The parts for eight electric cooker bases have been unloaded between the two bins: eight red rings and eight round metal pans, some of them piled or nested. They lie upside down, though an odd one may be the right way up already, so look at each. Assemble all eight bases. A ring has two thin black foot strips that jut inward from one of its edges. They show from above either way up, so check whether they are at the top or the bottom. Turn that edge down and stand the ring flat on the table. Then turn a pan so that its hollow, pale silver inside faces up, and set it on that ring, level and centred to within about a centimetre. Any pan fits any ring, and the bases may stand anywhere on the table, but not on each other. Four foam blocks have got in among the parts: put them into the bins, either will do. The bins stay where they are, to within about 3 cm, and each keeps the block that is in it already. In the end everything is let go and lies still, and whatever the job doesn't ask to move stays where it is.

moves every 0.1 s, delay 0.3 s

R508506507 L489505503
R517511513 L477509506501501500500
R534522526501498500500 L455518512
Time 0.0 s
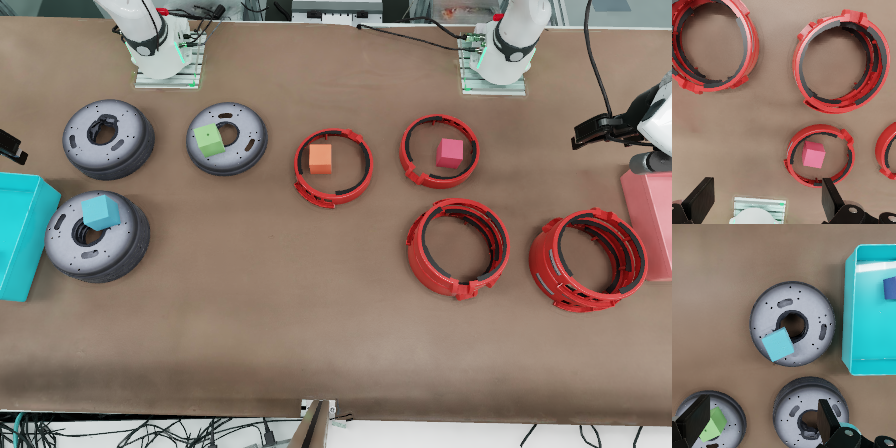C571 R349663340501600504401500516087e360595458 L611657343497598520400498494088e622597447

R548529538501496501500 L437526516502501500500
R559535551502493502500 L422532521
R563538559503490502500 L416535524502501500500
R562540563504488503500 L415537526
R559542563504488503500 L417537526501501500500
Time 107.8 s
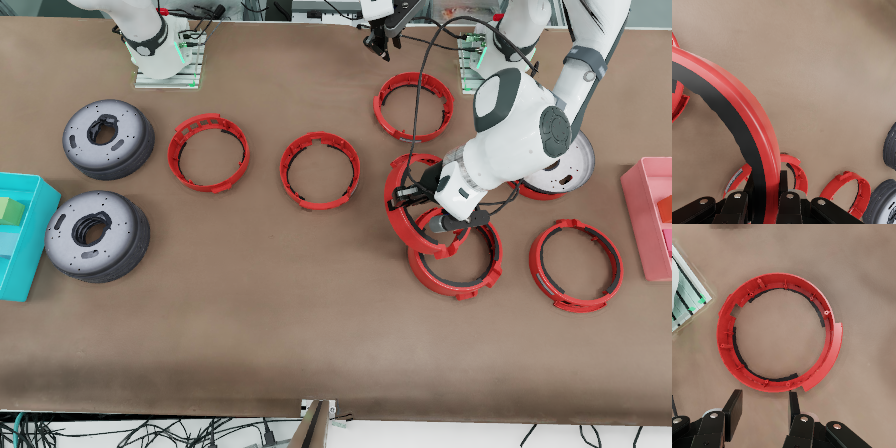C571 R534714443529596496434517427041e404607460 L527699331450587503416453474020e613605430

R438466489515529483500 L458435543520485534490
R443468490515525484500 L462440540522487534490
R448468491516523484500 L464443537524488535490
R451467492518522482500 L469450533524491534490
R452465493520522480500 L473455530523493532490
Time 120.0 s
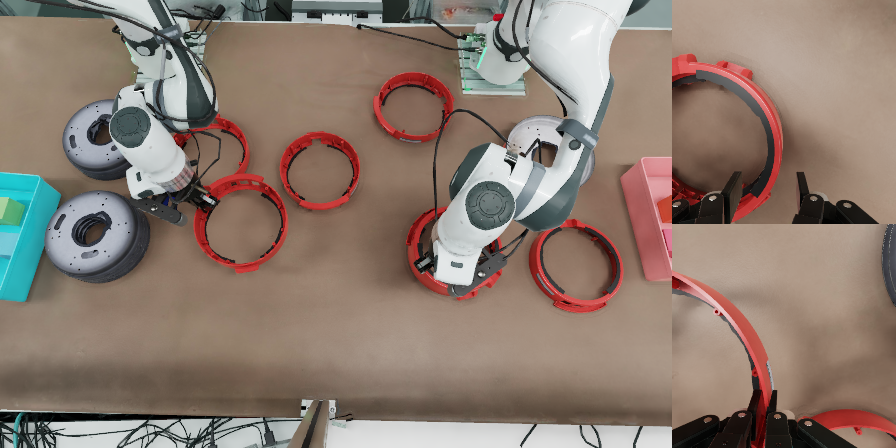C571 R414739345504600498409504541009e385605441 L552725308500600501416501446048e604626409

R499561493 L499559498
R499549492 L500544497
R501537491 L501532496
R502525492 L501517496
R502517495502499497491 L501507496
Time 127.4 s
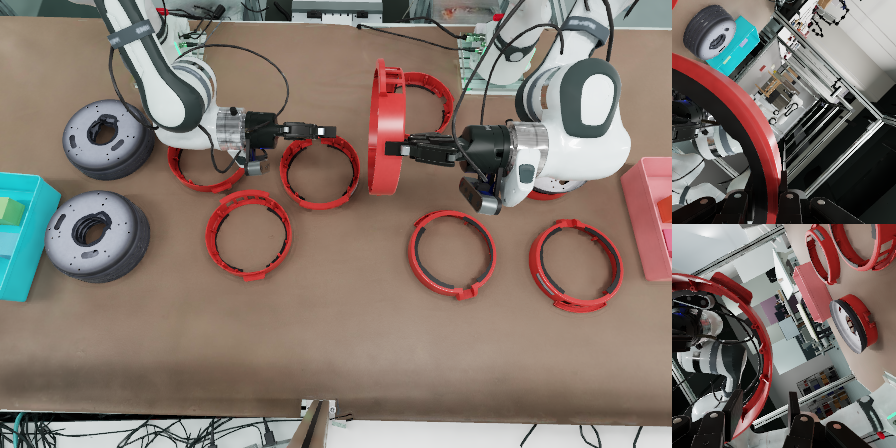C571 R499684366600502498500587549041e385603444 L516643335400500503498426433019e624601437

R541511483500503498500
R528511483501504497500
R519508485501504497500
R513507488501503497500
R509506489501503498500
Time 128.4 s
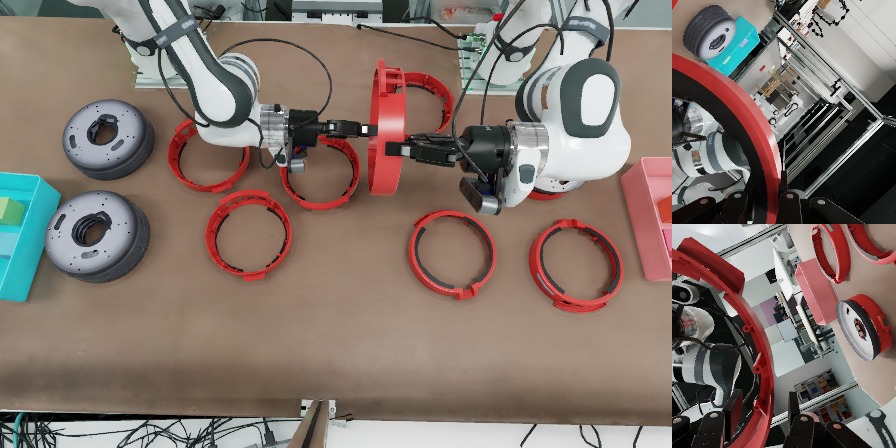C571 R519683365600502497500588547041e394608442 L516643334400500503498426433019e624601437

R501500497498501499474
R498500500498500500490
R498499501499500500490 L498499501
R497499502499500500490 L498499501500500500529
R498500502 L498499501500500500529
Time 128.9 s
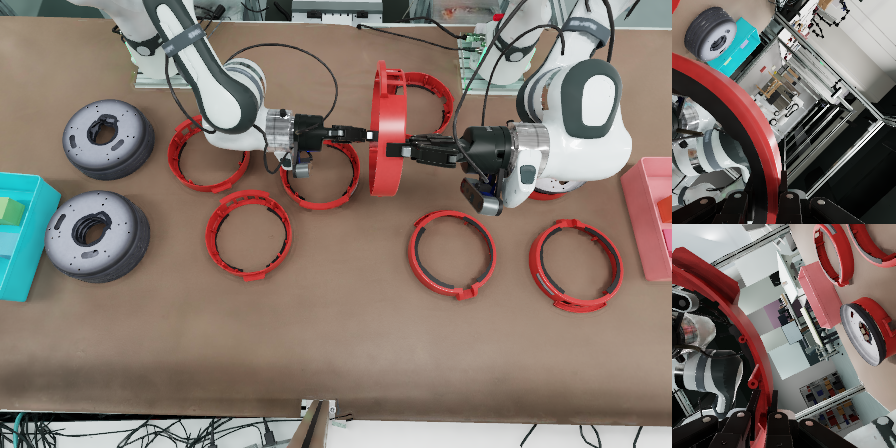C571 R521685363600501495502588548010e396610440 L517643334400500503498426433019e624601436

R498500502 L498499501500500500529
R498500502 L499500501500500500522
R485498503 L512501500501500500510
R472497504499500501491 L525501498
R454502512489498508491 L545507496501499497500
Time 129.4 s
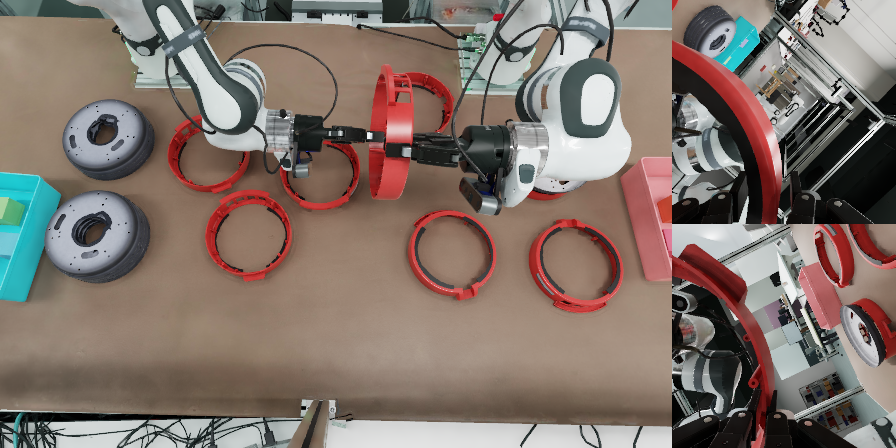C571 R521685363600501495502588547009e395610440 L516643335400500503498426433043e624601436

R440503523479496516491 L562513495501499493500
R437505533470493524491 L566530491500499480500
R439508543465490530491 L564541484500498469500
R445509548464487531491 L553551482500499461500
R450509548463484532491 L540557478499498458500
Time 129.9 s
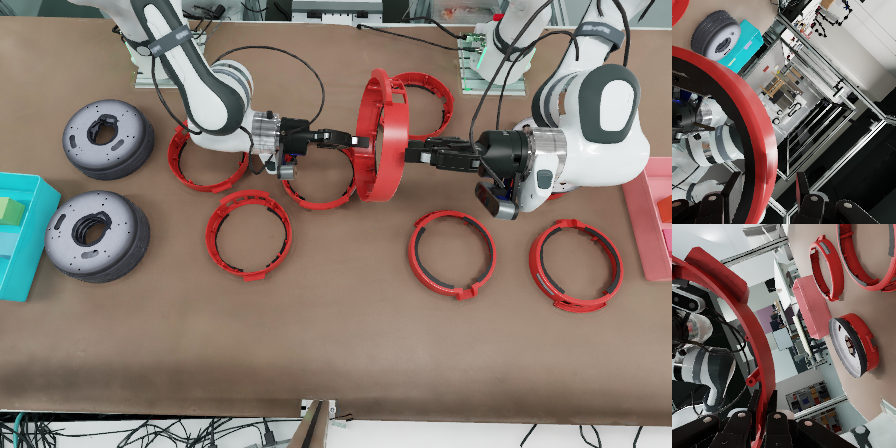C571 R511690363599509494494593536009e391607442 L525646333400503504495426433048e625601436

R453513547464481531491 L530565475499498458500
R454516546465478530491 L523572471499498458500
R455519546467475530491 L519580468499499459500
R456521546469473529491 L517586464499499460500
R458522546471471529491 L515589463499499461500
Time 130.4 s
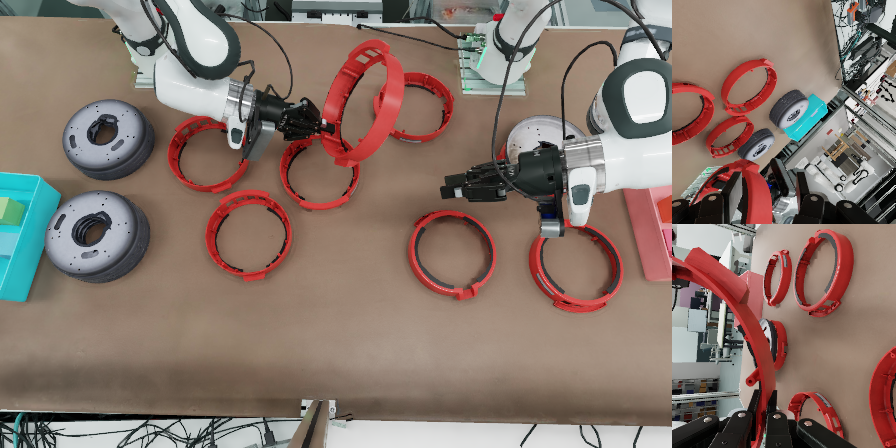C571 R494698376588547498453587488009e381598455 L545667326414551504460437434048e626602435

R459523545472469528491 L514590463499499461500
R460523544475467528491 L512587465499499461500
R461523543478467528491 L511584466499498461500
R464523541481466527491 L510580469498498464500
R466523538484465526491 L509579471498499467500
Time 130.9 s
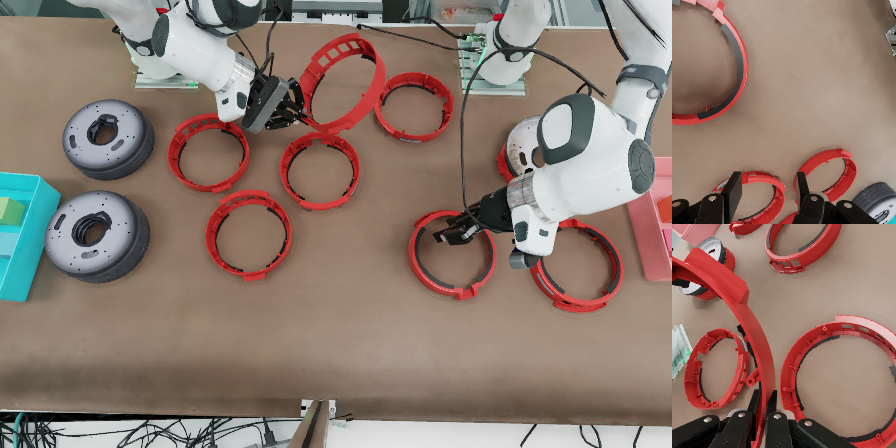C571 R479710391562578502440549437009e375595464 L551700316455589502432467434048e620610423

R468524535487464526491 L509565479499499477500
R469525532490463527491 L510552485500499485500
R471529527493464526491 L512529489501499492500
R474535523495466526491 L514511491501499495500
R482539514497475519491 L513499493500499497500
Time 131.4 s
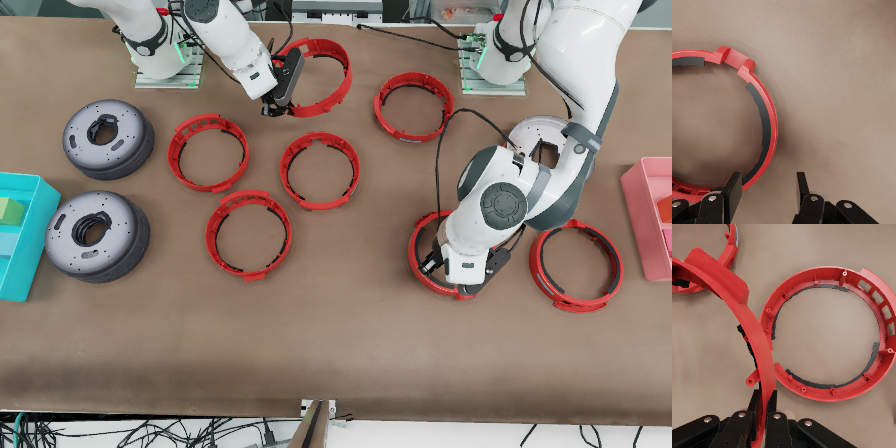C571 R468723406529596504471513405008e374594467 L551730308495600500425496434048e607624409

R490540506499484514491 L512494496500499497500
R497529499500491508491 L510495499500500497500
R500516494499495505491 L510497501501500497500
R503505492498497502491 L509498502
R503499491 L506498501
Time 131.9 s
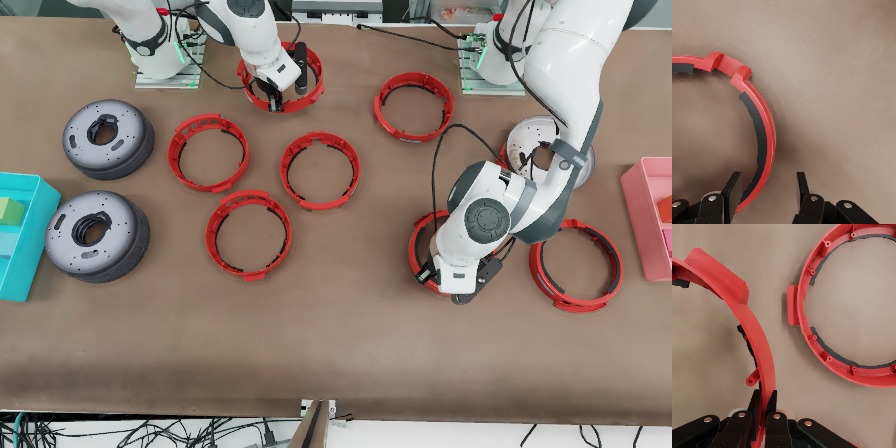C571 R459736416502600505504505400008e378596464 L552736305498600499425498434048e604630406

R502497492 L504499501
R501497493 L502499501
R500498494
R499499496
R499500498
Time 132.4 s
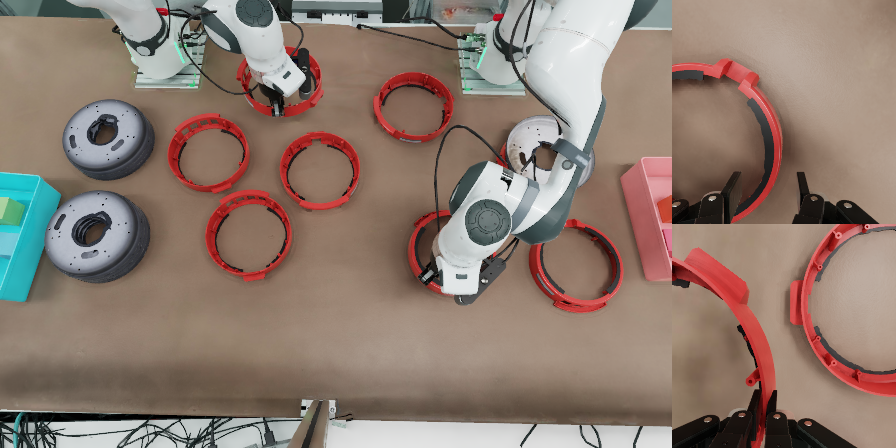C571 R459739416500600505508505400008e382597461 L554735305500600500425500433048e604630406

hold
hold
hold
hold
hold
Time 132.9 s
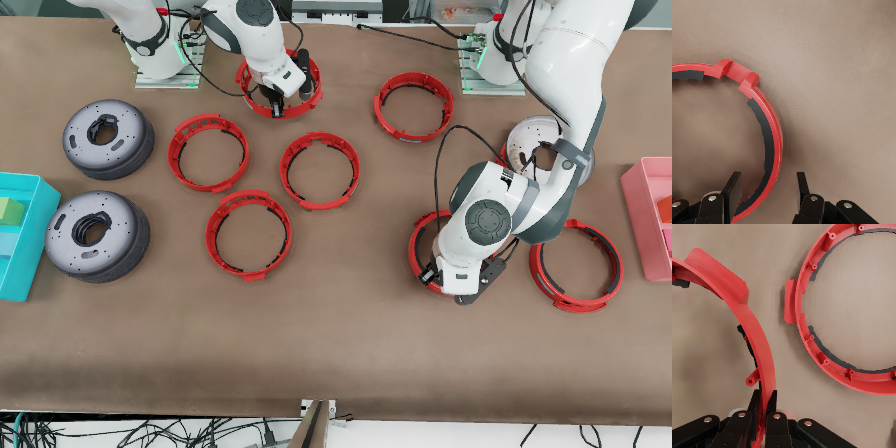C571 R459739414499600504509504400008e382597461 L554735305500600500425500433048e604630406

hold
hold
hold
R498510499501500499491 L499512501
R497521498502500498491 L499524501
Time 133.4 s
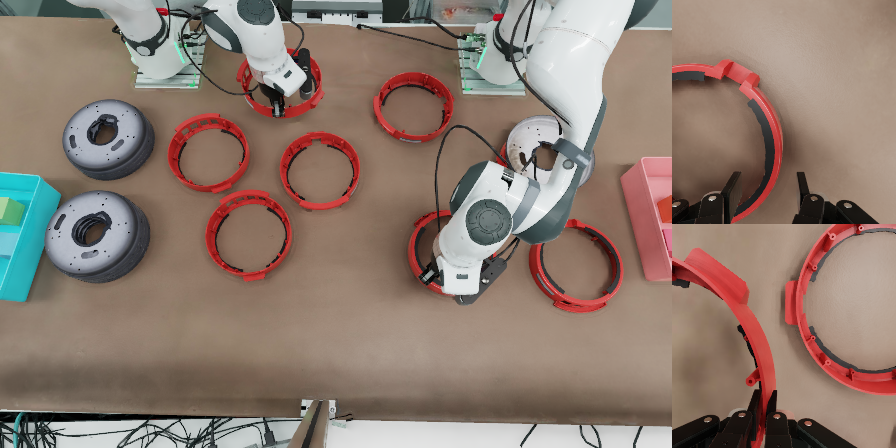C571 R459739415499600504507504400008e382597461 L554735305500600500425500433048e604630406

R498537498 L499544500
R498550499 L498562497
R499550501 L497566494
R499544501 L496563493
R500533501 L496550492
R501523499 L496538491
R501512499 L495522490497500500500
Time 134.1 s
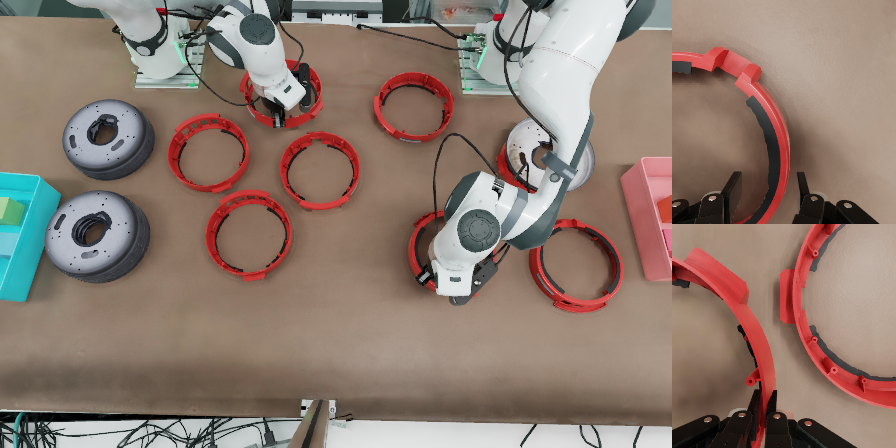C571 R459751414499600505506505400008e389600455 L555749307501600502425502434048e604634403

R500505500501498499491 L495512489497500500500
L495506489497500500500
L495505489497500500500
L495505489497500500500
L495505489497500500500
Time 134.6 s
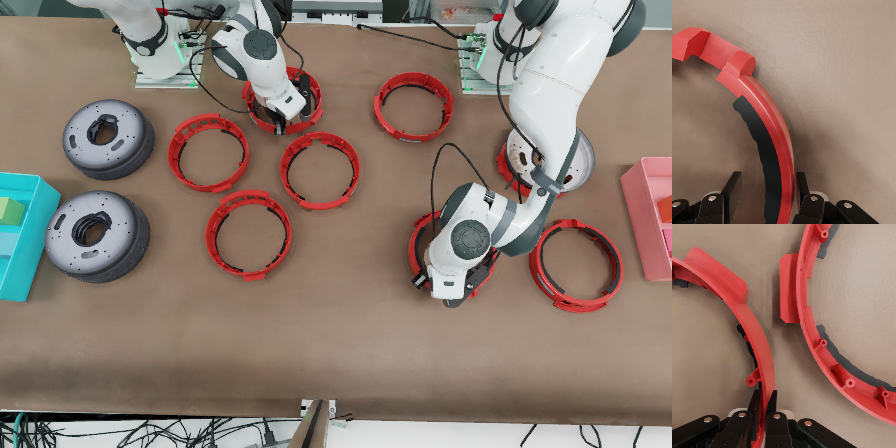C571 R458759415499600506505506400008e394604451 L555760308500600503425502434048e603639401

L495505491497500500460
L496505493498500500460
R500500501501500499527 L498505496499500500460
R500500501501500499527 L500503498500500500467
R500500501500501499527 L501501499500500500479
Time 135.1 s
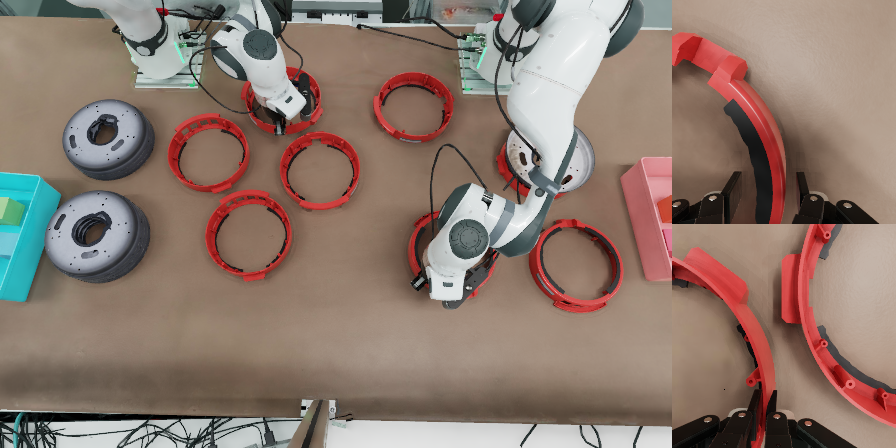C571 R458759414499600506507506400008e394604451 L555760306500600500425500434041e603640401

R499501500500501500517 L501501500501500500479
R499490500 L501488501501500500479
R499480499 L501475501
R499460497500501499500 L494451506502494508490
R498441495500501498500 L488428512503489516490
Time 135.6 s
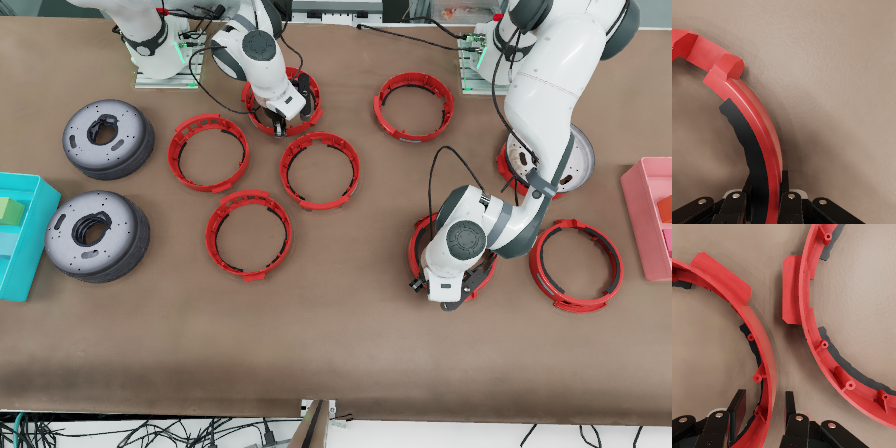C571 R458759415500600506508506400035e393604451 L554761305500600500425500434021e602641400

R500419490500503489506 L481413521506482527490
R500405486499506481506 L481408529508478533490
R499400482499508473506 L480410536511477535490
R496402482499510469500 L479416540512478536490
R496405481500511466500 L474419541513479536490
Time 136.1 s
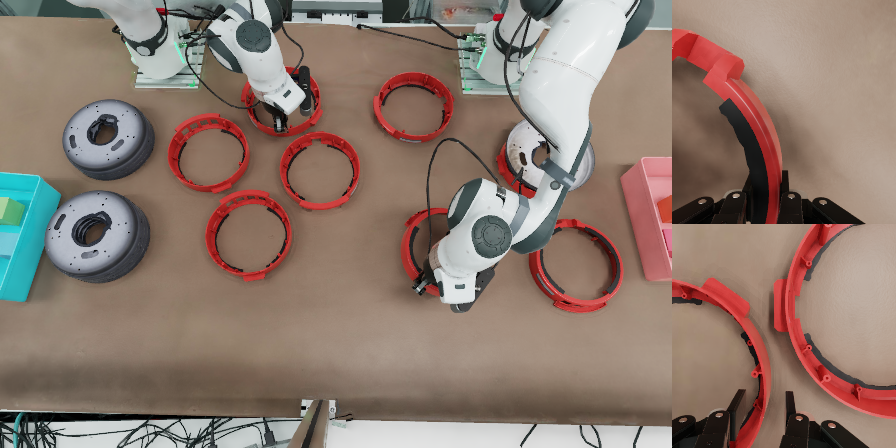C571 R462746411507600507505507400038e387600456 L548745302483599499436488424021e606635403

R499408480501511465500 L470421541514480536490
R505410479503510465500 L468423541516481536490
R511411480504509464500e457499526 L467424540518482535490
R518412480505508463500e467501517 L468427540520484535490
R523411477506507463500 L469429540522487535490
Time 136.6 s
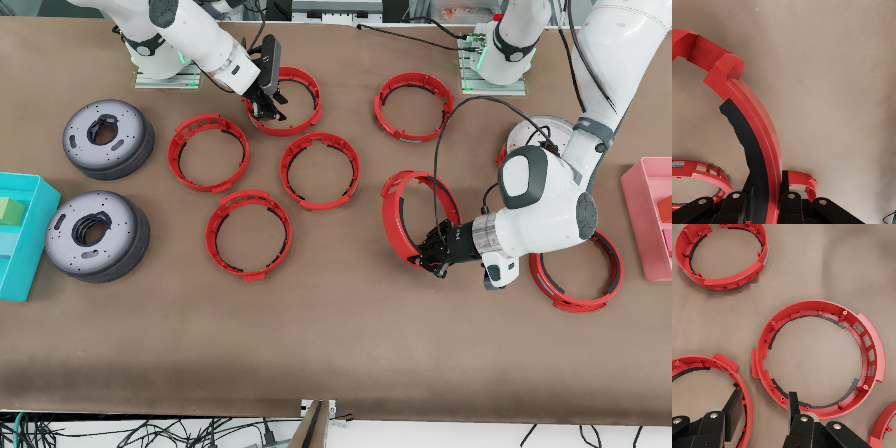C571 R465712399549587502493507400041e366593471 L537714310438579502471480406021e620620411

R526414474506506462500 L472433538524489535490
R528416472507506462500 L474437536524491535490
R530423474507505461500 L477444533524493534490
R533430476507504462500 L478449530523495533490
R541442478507503466500 L482458525519497527490
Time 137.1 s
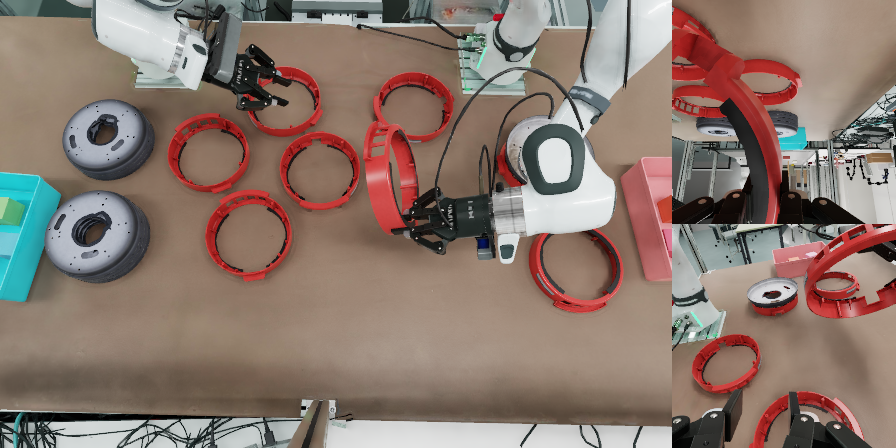C571 R472681388584554498486519403041e356593475 L524688318409541503497501400021e627615416

R548454477507501470500 L485466520515498522490
R550472482505500480500 L491476515510499515490
R549486487503499489500 L495483511506499510490
R536496493501498495500 L498488509503499506490
R523497497500498498500 L499489508502499504490
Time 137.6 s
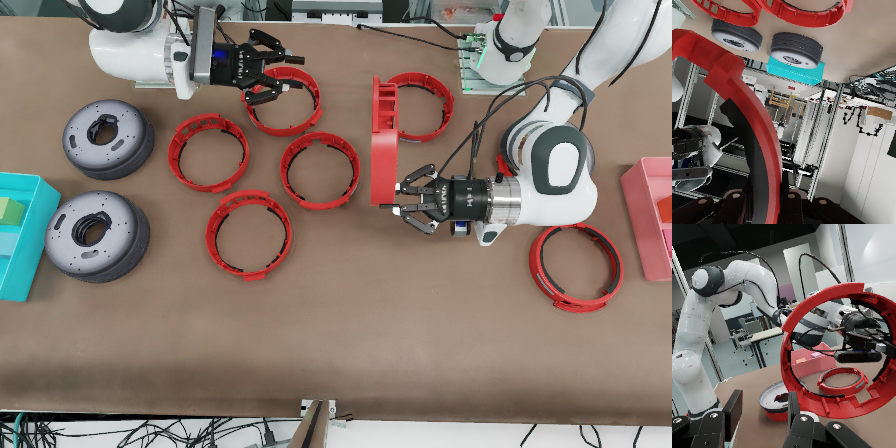C571 R484655380599508494492532406041e358593471 L517673325400507504498526403021e632615416

R512496500 L499489509502499504490
R506495501 L499489509502499504490
R505494502 L499492509
R504495502 L500496507
R504496502 L501498505
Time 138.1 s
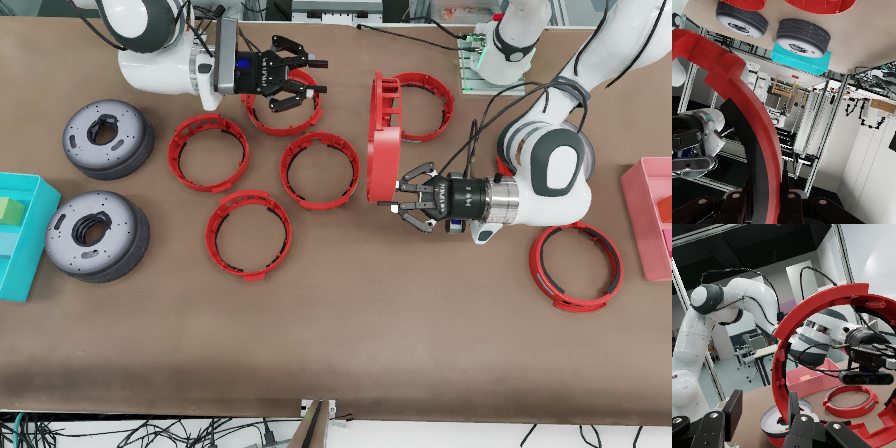C571 R493654377600503494493534406041e366594465 L516671325400501504497529404021e633615416

R503498502 L502499503
R503500502 L501499502
R502501501
hold
hold
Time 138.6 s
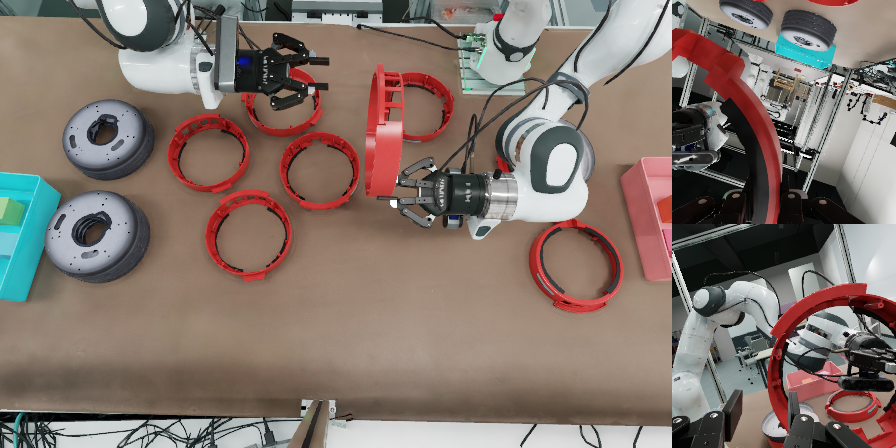C571 R494652377600501495495533406041e366594465 L516669327400499503497531405021e633615417

hold
L501502498
L501502498
L500501499
hold
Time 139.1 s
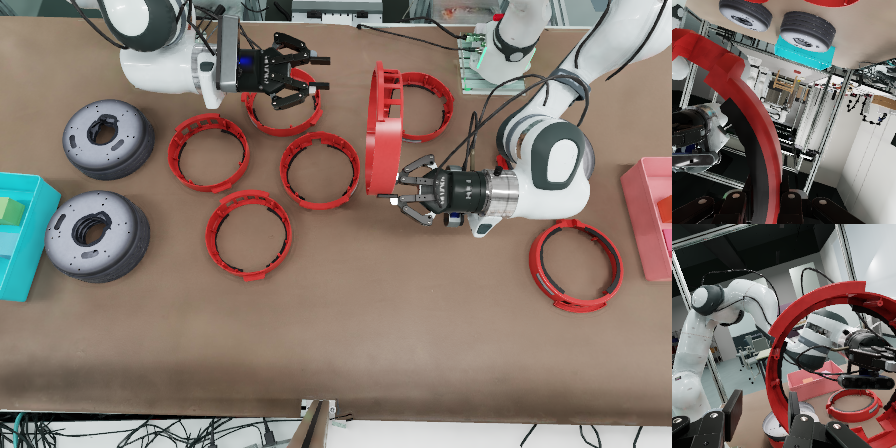C571 R494652377600502495495533406041e367594464 L516669328400500503497530405021e633614418

hold
hold
R512500500502500500500
R524500500504501501500
R546500498505502501500
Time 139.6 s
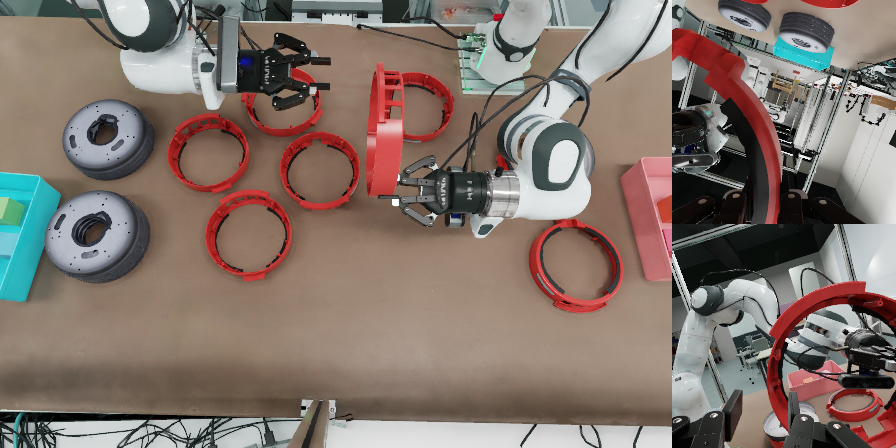C571 R494652377600502495495534406041e367594464 L516669327400500503497530405021e633614418

R564503497505503502500
R566505496503503503500
R562507495502502503500
R548507492
R535504491
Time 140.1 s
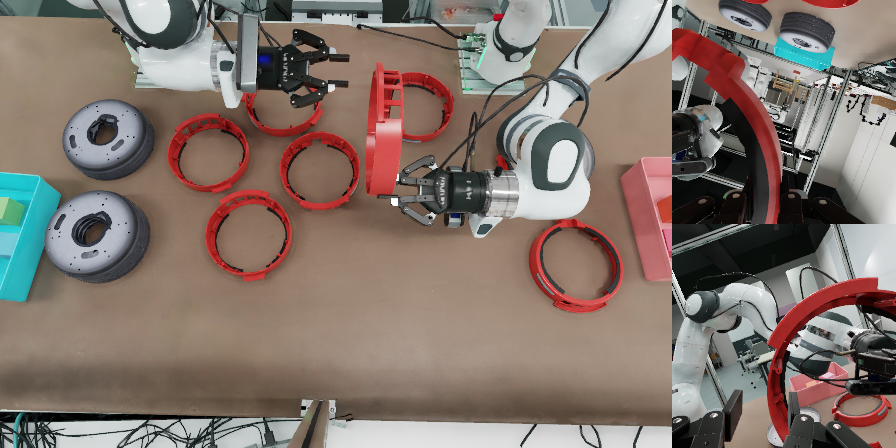C571 R505651378600501494494538408041e372595462 L516669328400500503497530405021e633614418

R520502491
R510500493
R503499495
R500499497
R499499498
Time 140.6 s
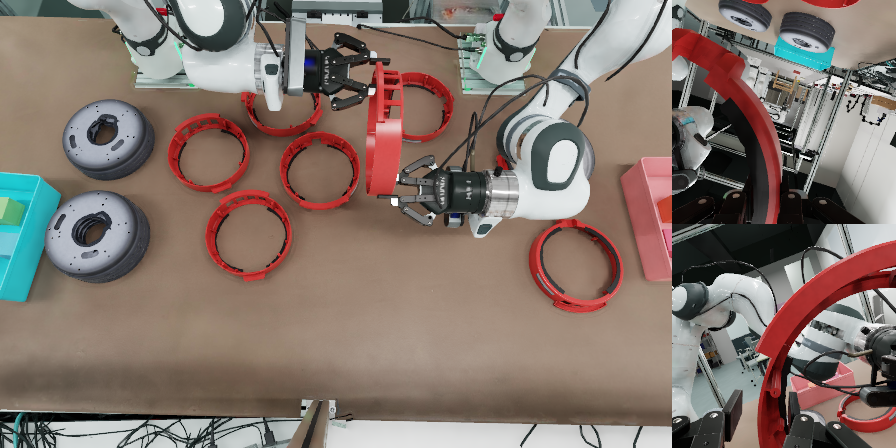C571 R521653377600503494494539408041e383598457 L516669328400500503497530405021e633614418

hold
R500499499500502501460
R499498501500501500460
R499498501500500500460
R498498501500500500474
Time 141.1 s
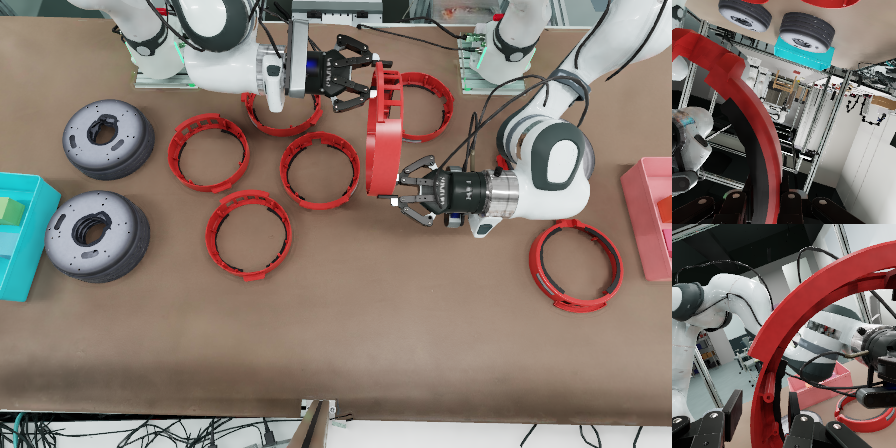C571 R522653376600503493493540408041e384598457 L516669328400500503497530405021e633614418

R498499500500500500489
R498499501500500500489
R498499501500500500489 L500500500499500500527
R498499501 L500500500499500500527
R498499501 L499500500499500500527
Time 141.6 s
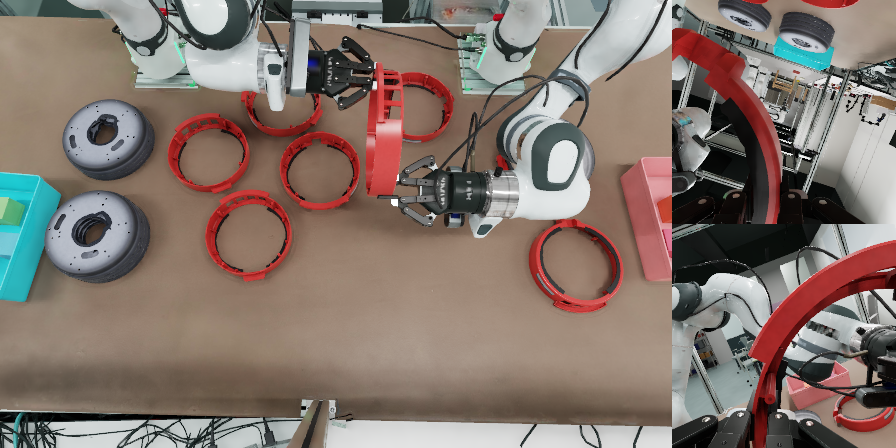C571 R522653376600504492492540409010e384598457 L516669327400500503497530405021e633614418

R498498501 L499500499500500500520
R486499502 L511500499500500500508
R473499502 L522500498
R461511497498500509490 L543502497499500498500
R453521494495499518490 L560504496497500496500
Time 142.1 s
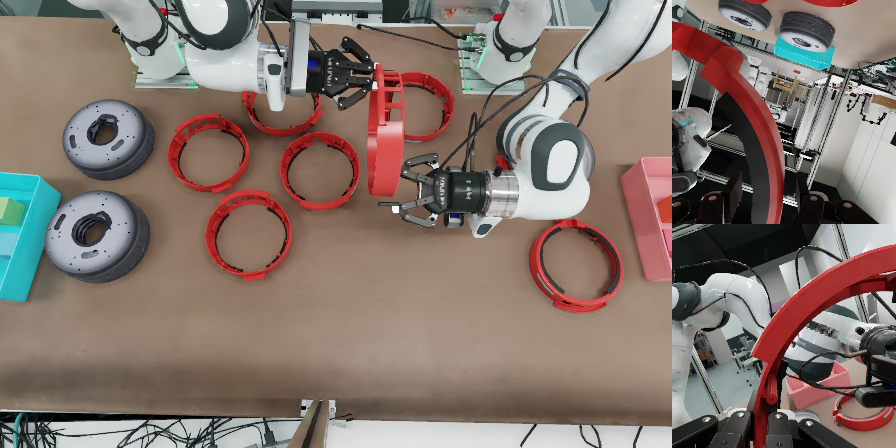C571 R522653375600504492491540409010e384598457 L516669328400500503497529404048e633614418

R458535488494498529490 L577513496490501487500
R466541483493498535490 L587522497484502479500
R478550477493497538490 L588529497478504471500
R488557472493496538490 L586532496475506466500
R498565467493496538490 L583534493474509464500
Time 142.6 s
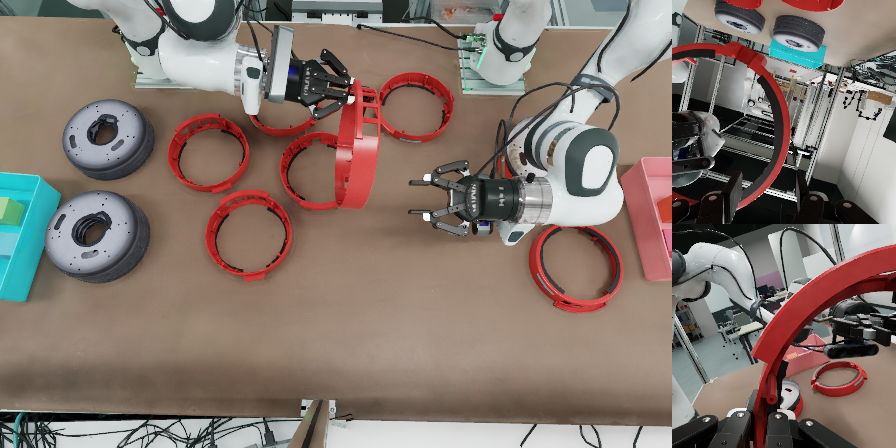C571 R510662371597523491483534408010e380597459 L533670323400502502498524403048e637612420

R506574462493495539490 L582535489473511464500
R512583457494494540490 L582539485474514465500
R514588453494494541490 L583543482475515465500
R515590451495493542490 L582547479477517465500
R514591451496492543490 L581549477478518466500
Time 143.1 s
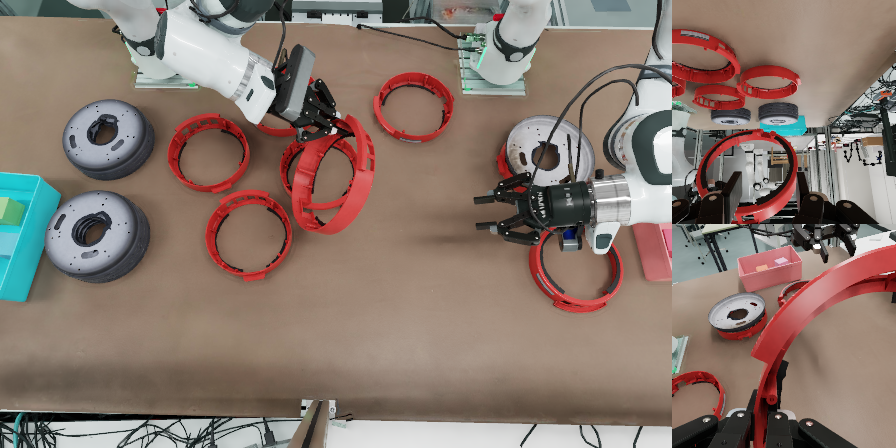C571 R502682363575566492475517405010e385600456 L565681319410543503493492401048e638608427

R513587453497491543490e578578457 L578551475480521466500
R512584454497491544490e575594455 L576554473481523466500
R511579459497491539490 L573557471483525466500
R509575462497492534490 L570559471485526466500
R506566468497495525490 L564560472488527466500
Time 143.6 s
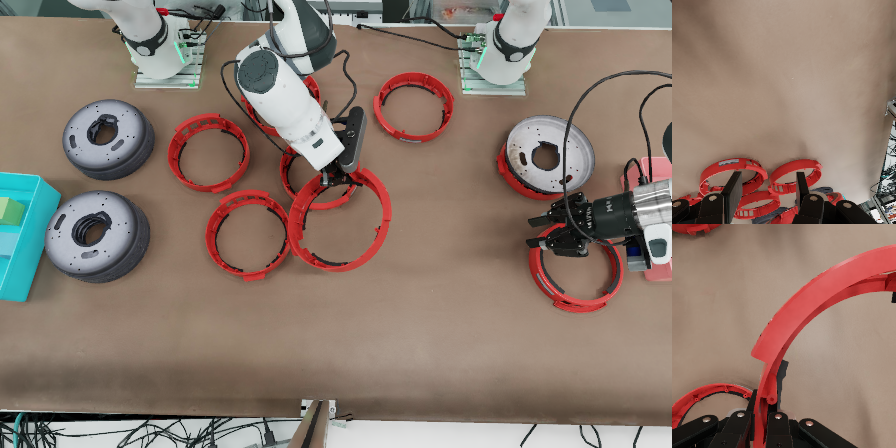C571 R504712351534594495479503402010e407616443 L596696314438578502463473411048e638608426

R502556474496496518490 L560560474490528466500
R499537480496498512490 L553562476493527469500
R496519486496498509490 L548565478495525471500
R494506491496499508490 L535560482497518480500
R492501494497499507490 L524553486498512487500
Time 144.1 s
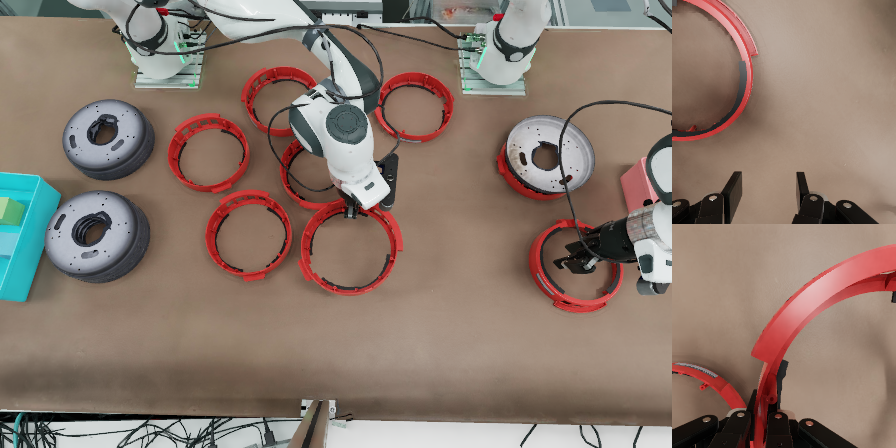C571 R508736343506600498486498401010e422643431 L621715306478598501427484434048e637613419

R491502495497499507490 L515536489499507493500
R490505496497499508490 L511521492499504496500
R492506497498499506490 L509510493499503497500
R497507498498499504490 L508505493499502497500
R500505499498499502490 L508505494499502497500
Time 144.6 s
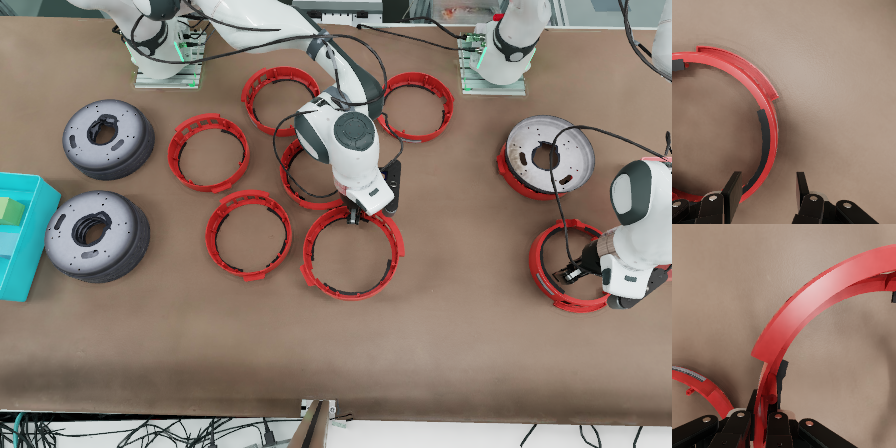C571 R508738341503600496487497401010e423649429 L630733303497600501414498448048e635619412

R501503500 L507506495500502497500
L506507496500502497500
R500498500 L503506496
R499497499 L501505497
R499498499 L500503498
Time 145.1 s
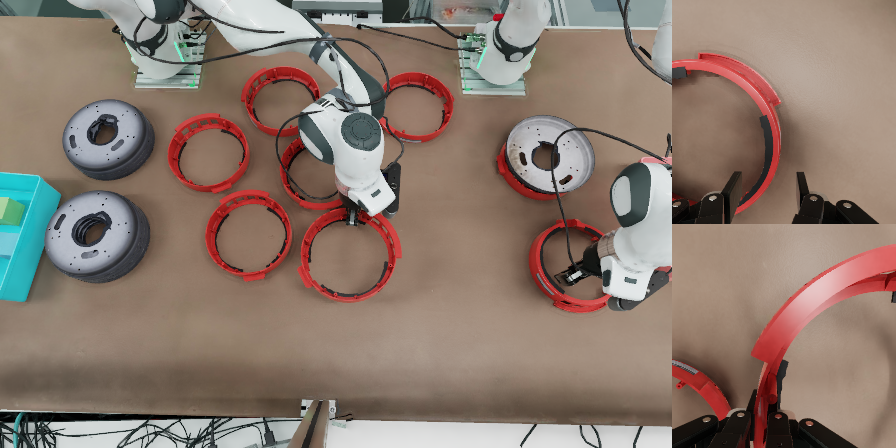C571 R506740340498600494488494401010e424651430 L632734302499600500414499450048e636620412

hold
hold
L500498500
L500498501
hold
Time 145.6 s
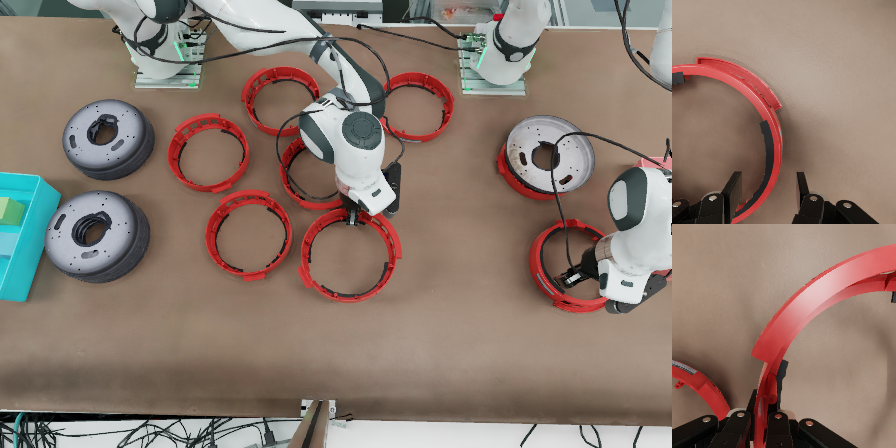C571 R506739340498600494488493401010e425651430 L632735301500600500413500451048e636621410

R499499502
R499499502
R499499502
R499499502
R499499502
R499500502
hold
R501500502
R502500502
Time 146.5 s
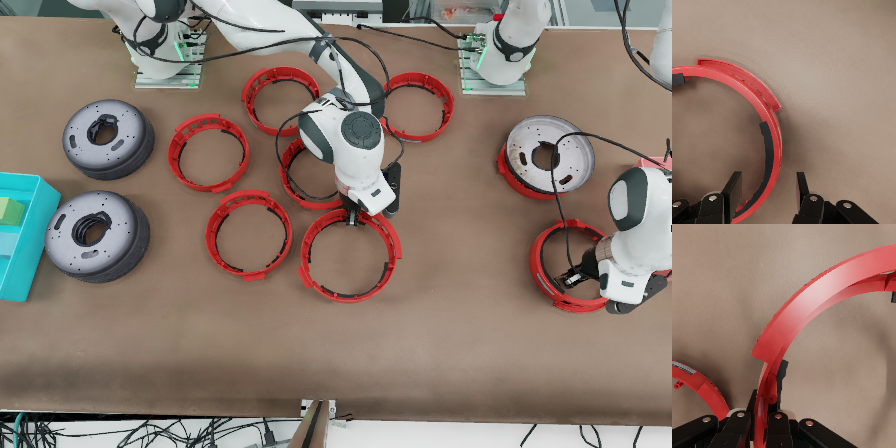C571 R506739340498600493488493401010e424650430 L632735301500600500413500451048e636621410

hold
hold
hold
hold
hold
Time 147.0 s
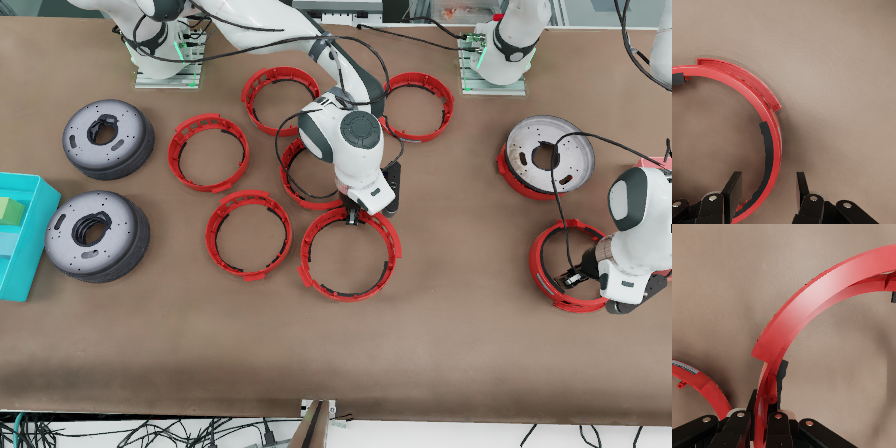C571 R506739340499600494488494401010e424650430 L632735301500600500413500450048e636621410

L500500502
L500501502
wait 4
R501512499 L501510499497498501500
R501524498501500500490 L502521499495496502500
R502544497 L503540499493494502500
R502561494 L503555499492493503500
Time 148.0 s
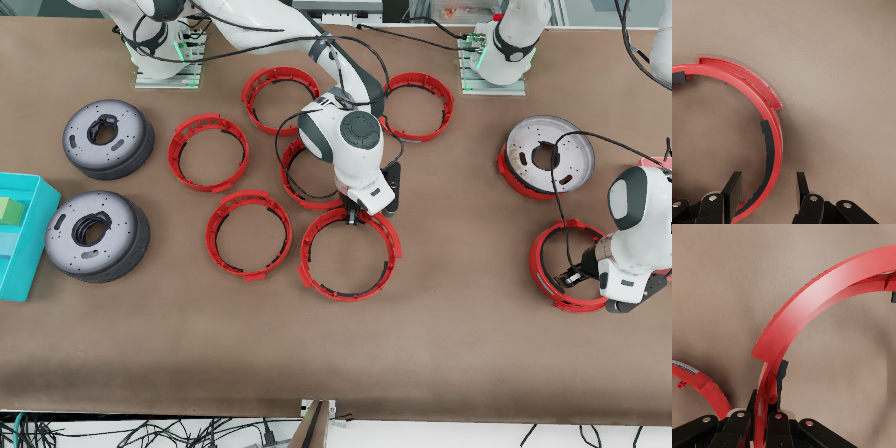C571 R506739340499600494488494401010e424650430 L632735301500600500413500450048e636621411

R503563493 L501556498494495503500
R505557494 L499553496497497502500
R507543494 L498543493
R509530495 L497534489
R508517497e500518495 L497522488
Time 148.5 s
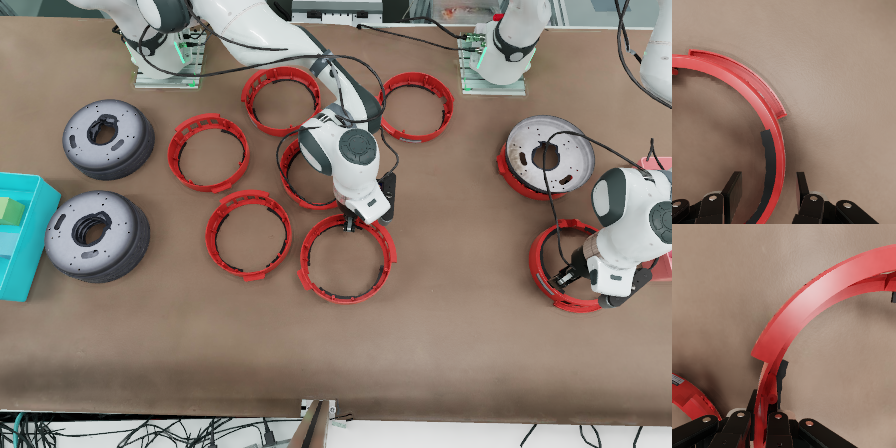C571 R505753341498600496488496401010e425656428 L634749302499600492417495445048e637623410

R506510499e499512496 L499513488
R504506499 L500507487
R501505497 L501505487
R499505497 L500505487
R499504497 L500506488
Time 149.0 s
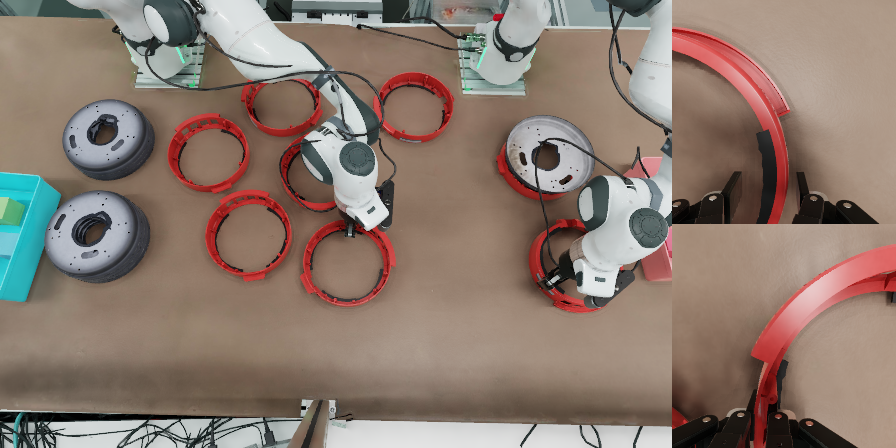C571 R506762341498600496488496401010e426662427 L633758303499600492417495445048e637627406

R499504498 L500506490499500501460
R499505498 L499506493500500501460
R499504498500500501526e500508499 L499504496500500501460
R499504498500500501526 L499502498500500500466
R500504498500500501526 L499499500500500500481
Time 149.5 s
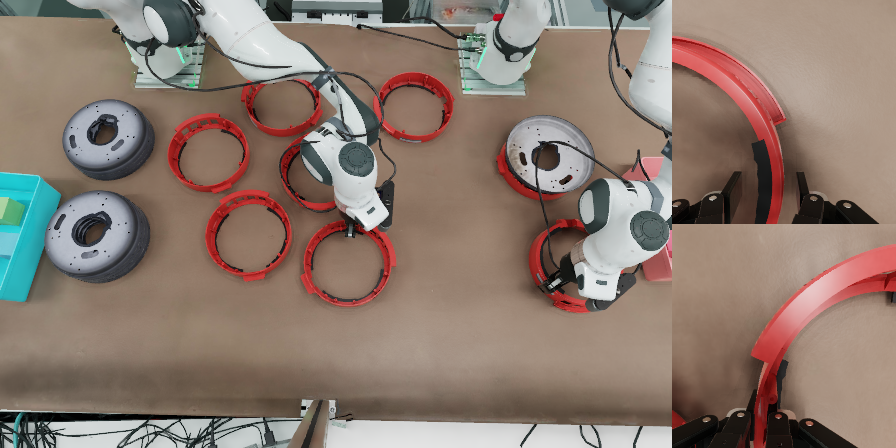C571 R507762341499600496488496401010e425662427 L633758301499600491417494444041e637628405

R500503498500500501517 L499496502500500500481
R500491499 L498484502500500500481
R500479500 L497472502
R498457502500501499500 L486450506501498503490
R496438506500502497500 L476432512502496505490
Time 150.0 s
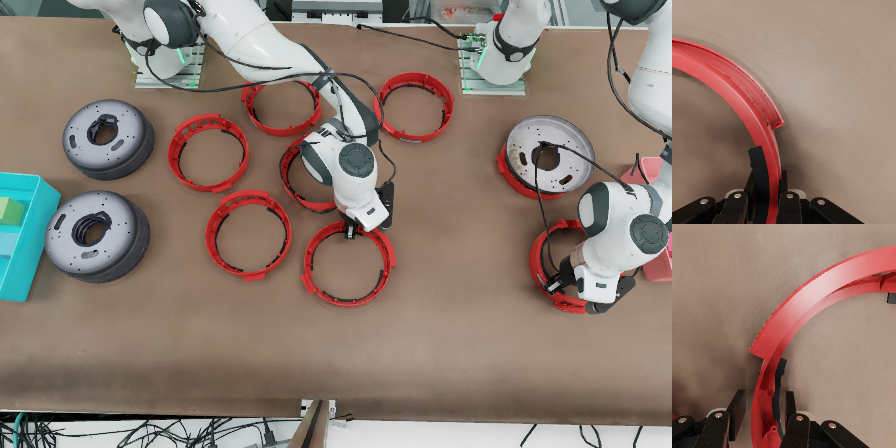C571 R506763340499600496488496401036e425662426 L633759300498600491417494444019e637629405

R489422513501505490505 L459418520503490514490
R486435519503505491505 L466434522503491512490
R479430528504507485505 L461436527504487517490
R473427538506509476500 L454441533507482523490
R469419545506510468500 L442439536509478529490
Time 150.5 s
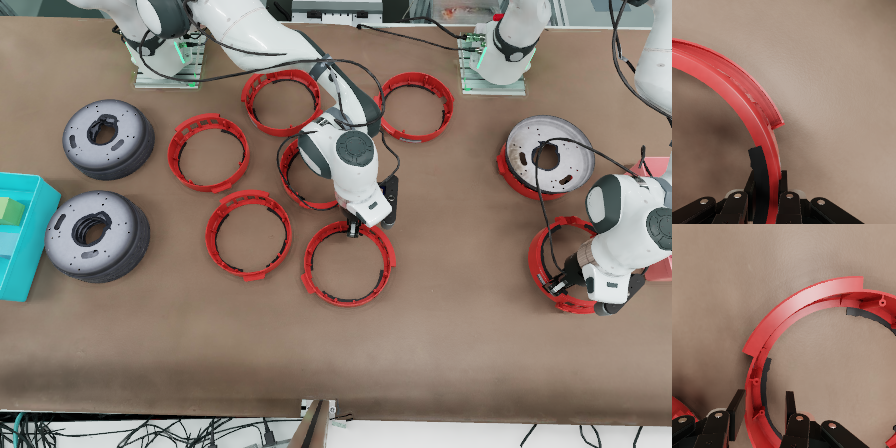C571 R508748337504600492486493401038e423654428 L626744297493599490421488440019e636624409

R461412554508511464500 L437438537511477531490
R456407561509511463500e409394545 L434438537512477530490
R455406564510510462500e405409548 L433441537514478529490
R455407563510509463500 L432444537515479528490
R455409560510508463500 L431447537516481528490
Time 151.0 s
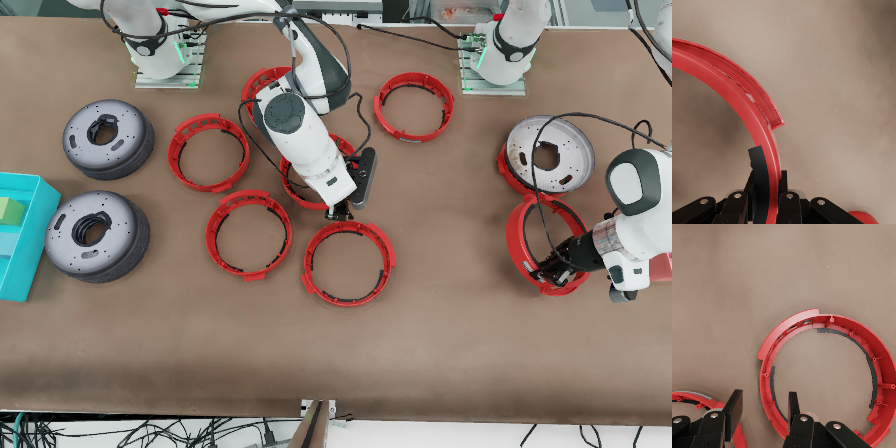C571 R505719339536593491472501404041e410624436 L606723302465593492444472422019e636615417

R457411557510508464500 L431449537517482527490
R462414556511508463500 L431451537519483527490
R467415556513507461500 L431452536520484527490
R474421552514506460500 L430454536522485528490
R478426548514505459500 L430455535524486528490
